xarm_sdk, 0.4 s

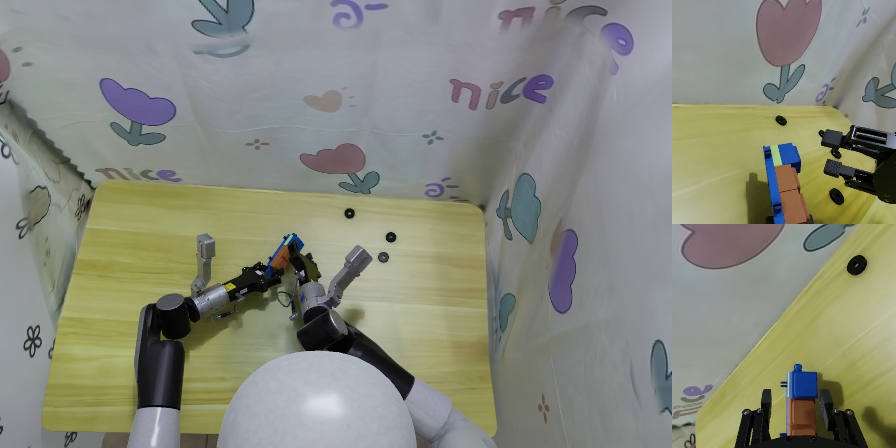R 477 53 102, 82 20 -53, -33 -58 -74, 46. L 452 121 45, 55 -76 -35, -57 -64 52, 28. Camera 68 -18 1248, 39 0 -92, 2 -100 1
right.set_servo_cartesian([477.2, 53.3, 101.6, -125.4, -24.3, -59.8])
right.set_gripper_position(564)
left.set_servo_cartesian([451.7, 120.7, 44.6, 123.7, -51.5, 8.1])
left.set_gripper_position(349)

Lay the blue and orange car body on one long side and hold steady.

right.set_servo_cartesian([477.1, 52.7, 100.1, -125.6, -24.3, -59.8])
right.set_gripper_position(562)
left.set_servo_cartesian([451.0, 120.9, 31.9, 156.2, -59.8, -19.3])
left.set_gripper_position(189)
